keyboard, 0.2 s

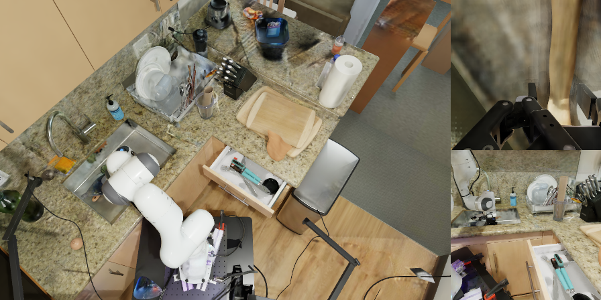R -490 1593 598, 5 100 -8, -42 9 90, 49. Camera 1617, 0 89 45, 100 0 0

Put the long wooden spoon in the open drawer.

-
